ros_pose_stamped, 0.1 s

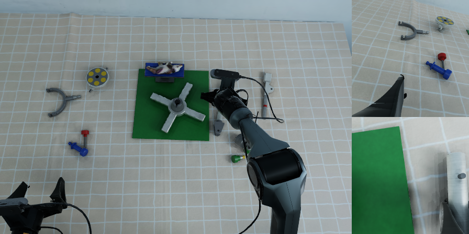R 500 -193 15, 49 -9 -87, -16 -99 1, 18. L 174 302 127, 93 2 -37, 10 -98 19, 100. Camera 32 -47 927, 40 1 -92, 3 -100 0
right_pose: {position: {x: 0.4996, y: -0.1931, z: 0.0147}, orientation: {x: 0.964, y: -0.075, z: 0.254, w: 0.025}}
right_gripper: {position: 0.0178}
left_pose: {position: {x: 0.1738, y: 0.3020, z: 0.1265}, orientation: {x: 0.823, y: 0.094, z: 0.558, w: 0.051}}
left_gripper: {position: 0.0998}

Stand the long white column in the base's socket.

right_pose: {position: {x: 0.4983, y: -0.1933, z: 0.0389}, orientation: {x: 0.964, y: -0.075, z: 0.254, w: 0.025}}
right_gripper: {position: 0.0000}
